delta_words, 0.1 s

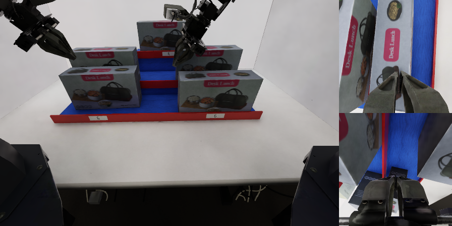R 19 155 487, -51 85 10, 15 20 -97, 0. L -298 116 443, 53 81 23, 8 22 -97, 0. Camera 317, -1 60 80, 100 1 0

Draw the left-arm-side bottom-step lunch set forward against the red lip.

R left 89 up 6 away 1 tipaway 6 ccw 6 tipleft 2 L left 58 down 22 away 10 tipnear 3 ccw 5 tipright 2
